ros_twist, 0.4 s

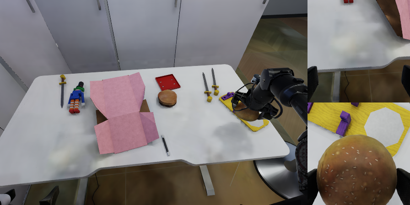R 343 -405 115, 25 -20 -95, -66 -75 -1, 87. L 92 288 155, 79 2 -61, 0 -100 -4, 100. Camera -15 -10 607, 65 -5 -76, -7 -100 0

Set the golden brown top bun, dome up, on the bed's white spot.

right_twist: {linear: {x: 0.056, y: -0.148, z: -0.098}, angular: {x: -0.02, y: -0.02, z: -0.51}}
right_gripper: {position: 0.083}
left_twist: {linear: {x: 0.000, y: 0.000, z: 0.000}, angular: {x: 0.00, y: 0.00, z: 0.00}}
left_gripper: {position: 0.100}
